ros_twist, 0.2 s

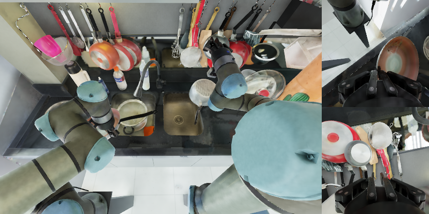R 672 -261 431, 100 -1 -1, 1 98 20, 22. L 321 236 152, -4 11 -99, 62 78 6, 4. Camera 79 0 758, 55 -2 -83, -1 -100 2

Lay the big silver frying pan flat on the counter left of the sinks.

right_twist: {linear: {x: 0.059, y: -0.007, z: -0.007}, angular: {x: -0.01, y: 0.01, z: -0.07}}
right_gripper: {position: 0.023}
left_twist: {linear: {x: 0.015, y: 0.047, z: -0.028}, angular: {x: 0.14, y: -0.10, z: 0.10}}
left_gripper: {position: 0.000}
